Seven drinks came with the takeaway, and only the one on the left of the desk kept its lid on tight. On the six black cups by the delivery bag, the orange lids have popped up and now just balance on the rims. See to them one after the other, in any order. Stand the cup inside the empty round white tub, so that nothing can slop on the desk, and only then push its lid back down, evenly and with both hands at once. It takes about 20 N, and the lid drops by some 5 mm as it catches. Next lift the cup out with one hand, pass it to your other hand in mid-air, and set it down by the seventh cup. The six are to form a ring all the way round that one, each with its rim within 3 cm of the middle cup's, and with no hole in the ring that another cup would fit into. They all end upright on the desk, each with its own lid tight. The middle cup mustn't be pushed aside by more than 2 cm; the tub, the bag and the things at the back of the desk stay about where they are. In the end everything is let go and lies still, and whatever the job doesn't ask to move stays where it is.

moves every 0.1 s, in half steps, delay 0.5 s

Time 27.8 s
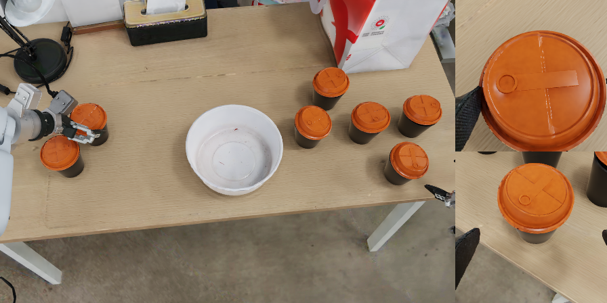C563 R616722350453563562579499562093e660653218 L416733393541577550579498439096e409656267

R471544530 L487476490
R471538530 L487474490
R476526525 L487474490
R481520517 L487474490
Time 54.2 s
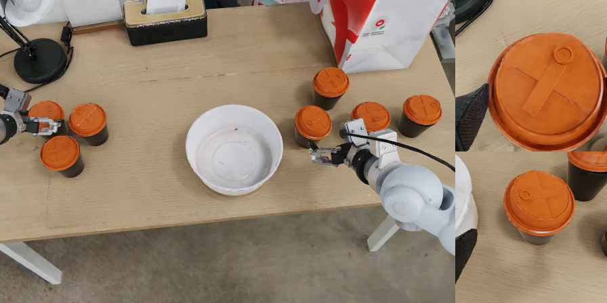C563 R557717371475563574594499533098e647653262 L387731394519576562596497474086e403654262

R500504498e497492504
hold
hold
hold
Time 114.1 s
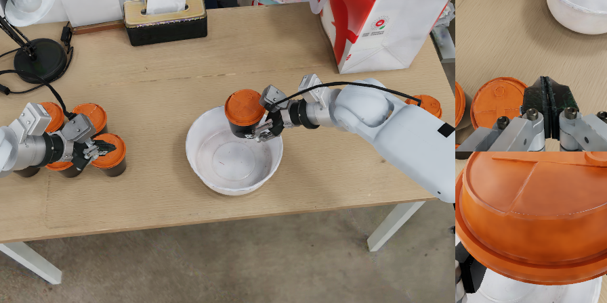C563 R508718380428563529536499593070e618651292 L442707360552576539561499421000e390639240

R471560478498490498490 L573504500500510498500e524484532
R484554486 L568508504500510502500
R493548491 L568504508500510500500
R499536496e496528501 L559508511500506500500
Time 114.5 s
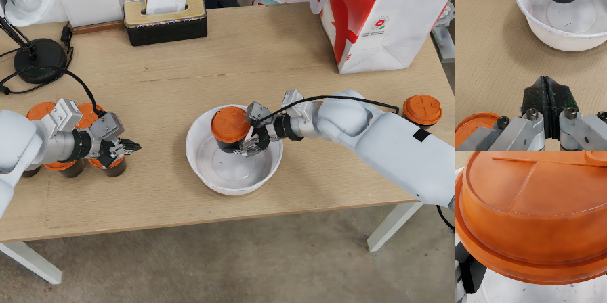C563 R500728375425563521526499596070e612655295 L456708361555576534554499416000e393638245

R501528496e498524500 L547512513
R497512495500498502519 L535510509
R500506498500498500519 L527508508
R500502498500500500514 L521508509e518488517
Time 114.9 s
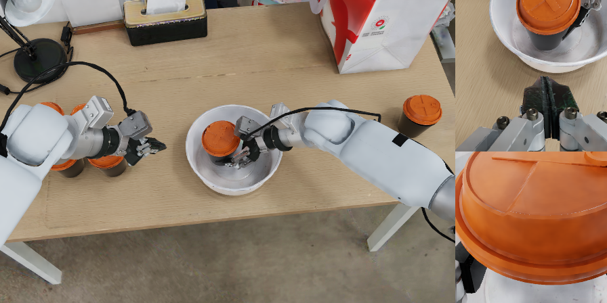C563 R495739372425564517521499598070e608659297 L471708362557576530548499412000e398636251

L517508507e518486517
R505500497 L511506506
R508496497 L511502508
R523482493 L513502508
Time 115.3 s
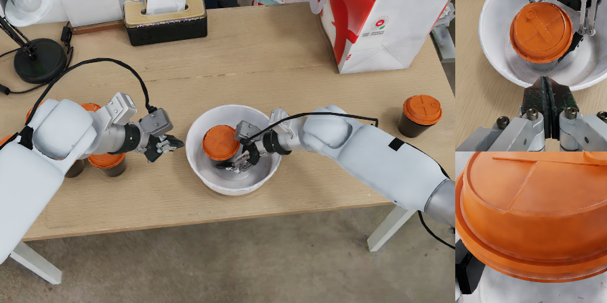C563 R496742372425564516520499598083e608662297 L478710364557576530547499412000e401636256

R536470489 L513504508
R548460491 L515506506e516490512
R552456489 L515506506e516486512
R544446490 L511506506
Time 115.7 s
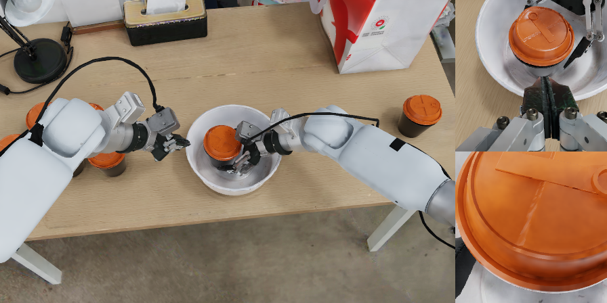C563 R496741372425564516520499598087e609662296 L481711365557576530547499412000e403634258

R533444493 L509502505
R519458495 L508502503
R506462499500500500460e511496492 L508502503
R498466498498500500460e507498497 L508502503
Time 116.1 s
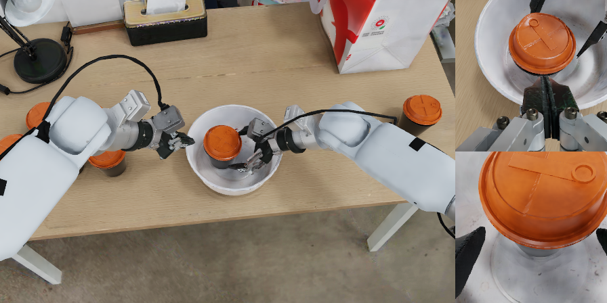C563 R505734370425564516520499598087e616658293 L483712366558576529547498412000e405634260

R494466499500500502460 L508504503e513488508
R496476497500498500460 L508504503e513486508
R496478497500498500460 L504502503
R498482500502500500467 L504498503
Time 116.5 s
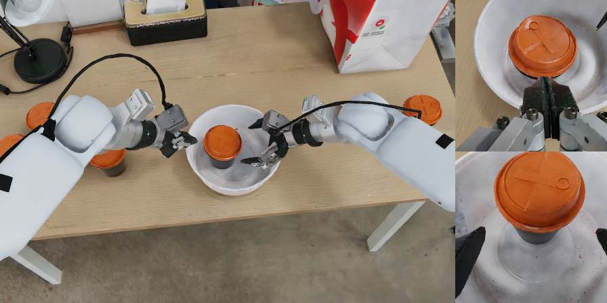C563 R510725369425564516521499598082e621654290 L484712367557576530547499412000e407633261

R496484499500500500484 L504500503
R498486500 L503500505
R496486499 L506500503
R496486499 L506502503
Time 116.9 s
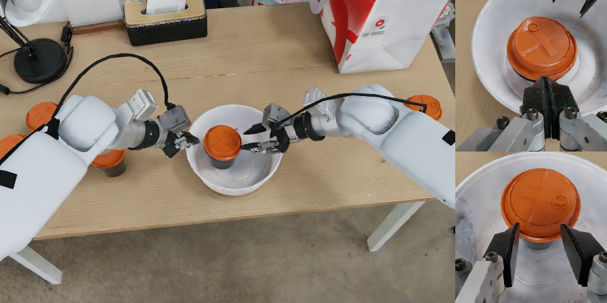C563 R510718369425564516520500598017e621652289 L486713367558576529547498412000e408631262

R496492497 L504502501e509490505
R496498497 L504502501e509490505
R496502497
R496502497
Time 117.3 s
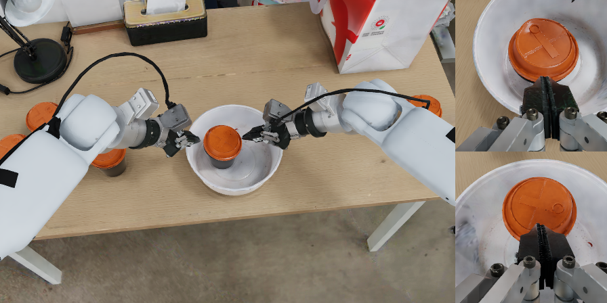C563 R509715369425564516521500598000e622651289 L486713368557576530547499412000e409631262

R496502497
hold
hold
hold
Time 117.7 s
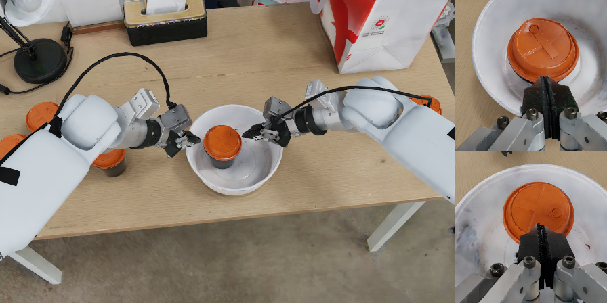C563 R509714369425564516520500598000e622651289 L486714368558576529547498412000e409630263

hold
hold
hold
R491506505 L509506507
R482512512 L520512515
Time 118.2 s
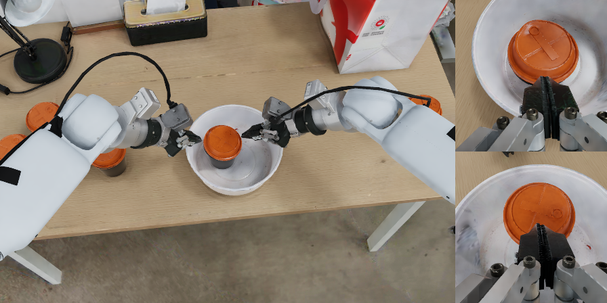C563 R509714369425564516520500598000e621651289 L487713368558576529547499412000e410630263

R473522518 L533524521
R468528524 L541530526
R480534515 L528536516
R493536505 L514540504
R504532503 L502534498
R504526501 L502528498
